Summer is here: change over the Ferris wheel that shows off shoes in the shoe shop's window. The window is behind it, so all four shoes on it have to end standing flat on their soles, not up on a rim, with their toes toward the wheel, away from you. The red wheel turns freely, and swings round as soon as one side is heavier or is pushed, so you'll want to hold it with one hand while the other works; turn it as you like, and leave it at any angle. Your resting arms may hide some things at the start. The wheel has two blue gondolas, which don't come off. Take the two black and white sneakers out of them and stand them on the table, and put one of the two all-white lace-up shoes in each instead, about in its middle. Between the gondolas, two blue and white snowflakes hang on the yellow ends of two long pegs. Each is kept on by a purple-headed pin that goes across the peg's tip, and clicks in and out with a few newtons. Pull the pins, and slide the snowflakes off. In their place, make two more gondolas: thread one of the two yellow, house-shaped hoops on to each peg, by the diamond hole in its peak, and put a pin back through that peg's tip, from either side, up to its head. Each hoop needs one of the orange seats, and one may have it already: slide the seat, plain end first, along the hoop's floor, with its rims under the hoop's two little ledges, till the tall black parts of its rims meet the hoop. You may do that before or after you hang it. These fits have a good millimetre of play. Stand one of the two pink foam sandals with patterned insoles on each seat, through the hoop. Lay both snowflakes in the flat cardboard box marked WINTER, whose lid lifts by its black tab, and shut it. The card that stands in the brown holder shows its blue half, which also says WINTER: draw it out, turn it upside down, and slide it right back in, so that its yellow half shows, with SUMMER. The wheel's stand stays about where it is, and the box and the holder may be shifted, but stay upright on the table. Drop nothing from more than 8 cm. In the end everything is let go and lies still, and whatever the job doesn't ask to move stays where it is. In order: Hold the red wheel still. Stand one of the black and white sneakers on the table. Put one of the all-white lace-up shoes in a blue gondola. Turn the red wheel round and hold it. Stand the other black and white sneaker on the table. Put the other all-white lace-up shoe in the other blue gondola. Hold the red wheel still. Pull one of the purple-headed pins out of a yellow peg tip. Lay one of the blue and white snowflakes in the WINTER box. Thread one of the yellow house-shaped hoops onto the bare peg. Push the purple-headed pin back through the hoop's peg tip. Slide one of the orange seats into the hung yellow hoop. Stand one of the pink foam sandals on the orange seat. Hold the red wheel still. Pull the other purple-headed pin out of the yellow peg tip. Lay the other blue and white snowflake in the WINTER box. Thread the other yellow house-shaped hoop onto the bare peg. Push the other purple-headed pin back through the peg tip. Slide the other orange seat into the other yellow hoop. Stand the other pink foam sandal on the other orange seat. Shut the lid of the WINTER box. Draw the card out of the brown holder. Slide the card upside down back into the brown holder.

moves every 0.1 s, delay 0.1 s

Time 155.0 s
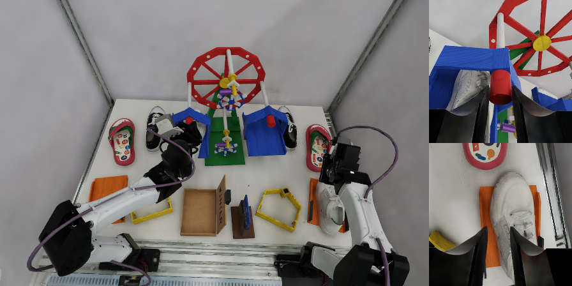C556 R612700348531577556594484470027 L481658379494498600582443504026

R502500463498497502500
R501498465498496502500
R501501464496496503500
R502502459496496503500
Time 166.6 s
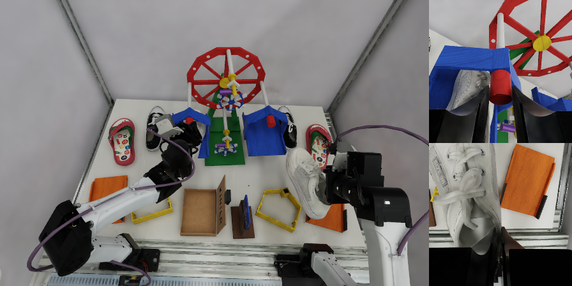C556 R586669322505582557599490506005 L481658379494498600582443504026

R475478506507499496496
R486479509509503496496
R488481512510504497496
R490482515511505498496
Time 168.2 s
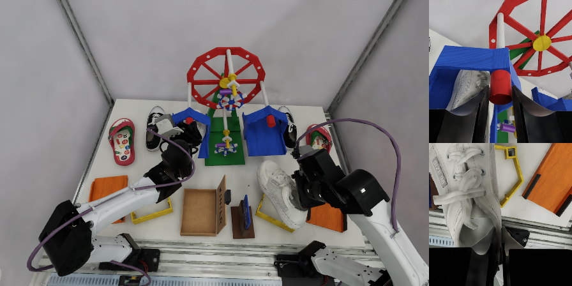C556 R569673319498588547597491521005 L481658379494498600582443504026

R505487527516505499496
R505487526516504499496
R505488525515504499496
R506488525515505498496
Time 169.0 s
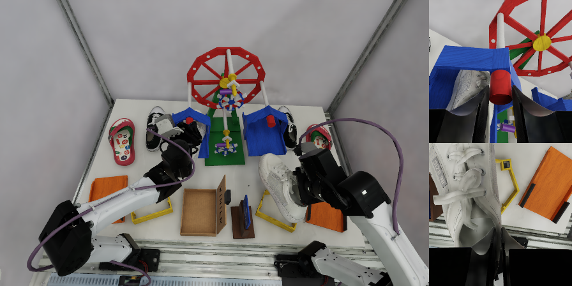C556 R570671324500583555598488518005 L481658379494498600582443504026

R500496508505501500496
R499497504
hold
hold
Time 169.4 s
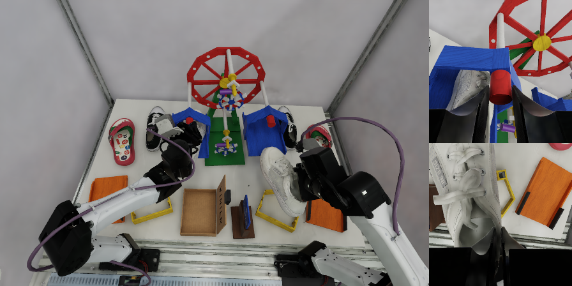C556 R570670326501581559598487516005 L481658379494498600582443504026

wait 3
R496501506499502500496
R492503513499504499496
R488503520499506499496
R485502524500508499496
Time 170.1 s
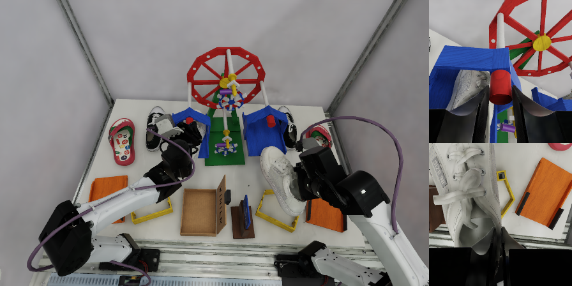C556 R570671328503581558598486514005 L481658379494498600582443504026

R484500528501508500496
R484495530503509501496
R487492531505509503496
R489493533504509502496
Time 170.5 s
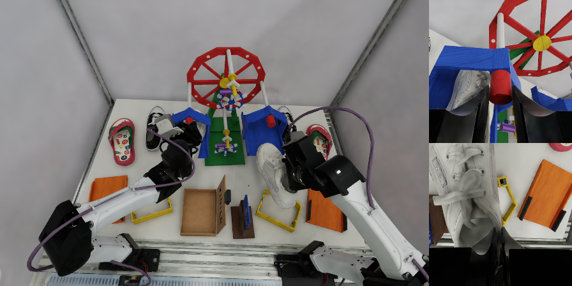C556 R565673336509583555598483509005 L481658379494498600582443504026

R490494535504508502496
R491494536504508502496
R493494537504507502496
R494494537504507502496
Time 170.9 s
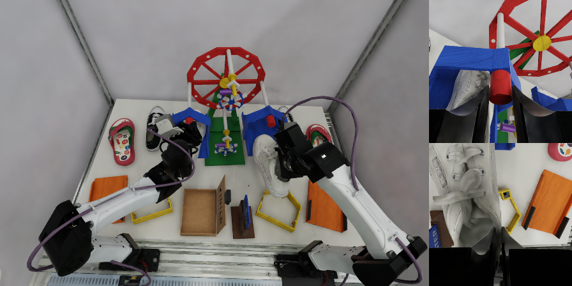C556 R562674345512583555598483505005 L481658379494498600582443504026

R495493539503506502496
R496493539503504502496
R496493539503503501496
R496493535503501501496
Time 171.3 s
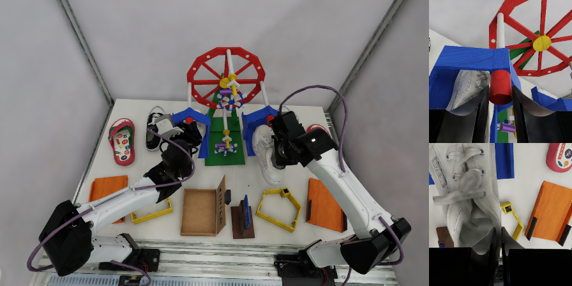C556 R562674356514582555599484499005 L481658379494498600582443504026

R495493527
R496494523
R496493520
R496493519
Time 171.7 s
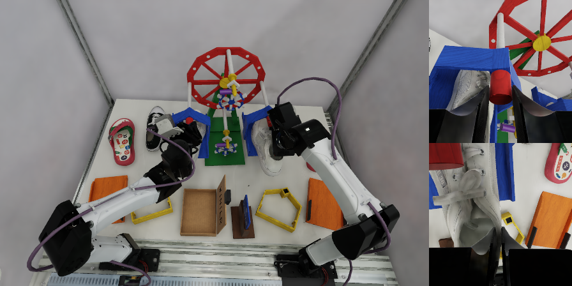C556 R561674363516582556598483498005 L481658379494498600582443504026

R496493517
R496494515501499503496
R496494511501499503496
R496495511501499503496
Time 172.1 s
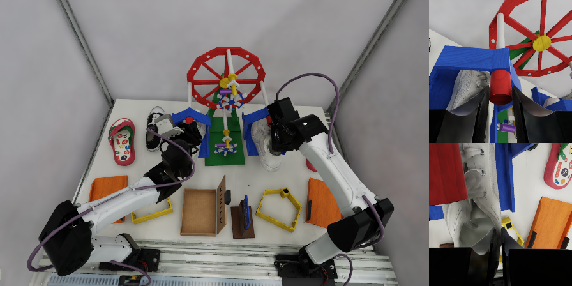C556 R561674367516582556598483498005 L481658379494498600582443504026

R495497510
R495498511
R496498510
R496498508
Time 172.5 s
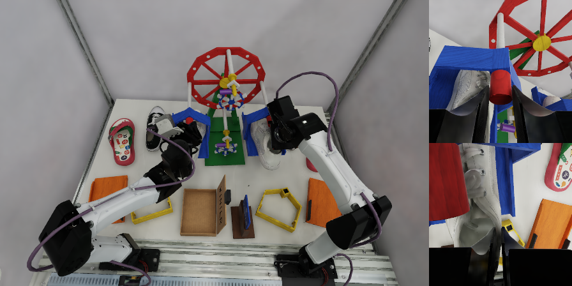C556 R561675369515581556599483498005 L481658379494498600582443504026

R496498506
R496497505
R496497505
R496497505
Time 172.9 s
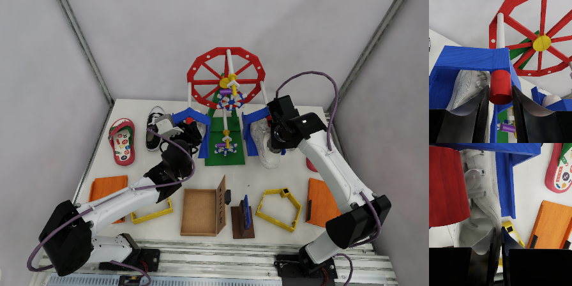C556 R561675369515581556599484498005 L481658379494498600582443504026

R497497504
R498498501
R499498500
R500498500
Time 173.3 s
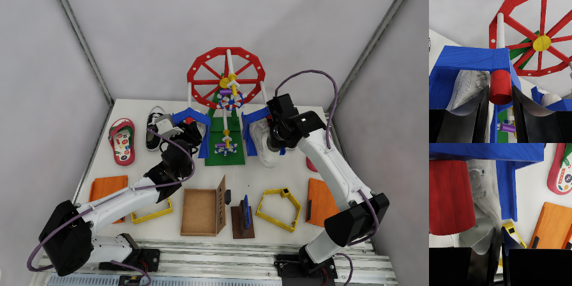C556 R560675370513582556599485498005 L481658379494498600582443504026

R500497500
R501498500
hold
hold
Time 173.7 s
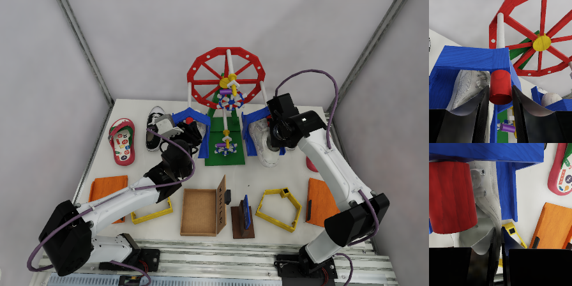C556 R560674370513582556599485499005 L481658379494498600582443504026

hold
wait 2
R500500499500500500522
R500500499500500500522
R500500499500500499519
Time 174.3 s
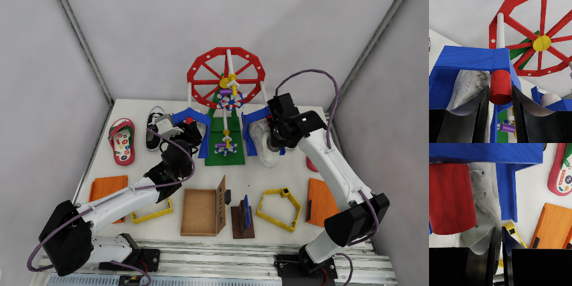C556 R560674371512581558599486498024 L481658379494498600582443504026

R502501496
R502502495
R502502495
R502502495
R503500494
R503499494
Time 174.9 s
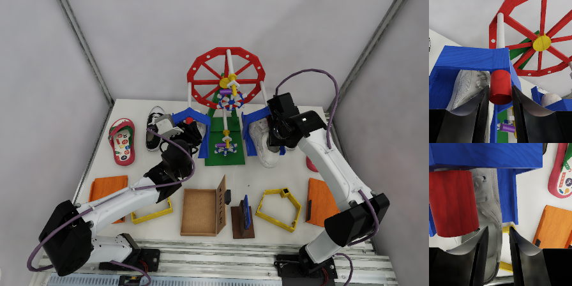C556 R560674371513581558599486498025 L481658379494498600582443504026

R500486491
R497472489
R494466482499500502500
R491472476498499502500
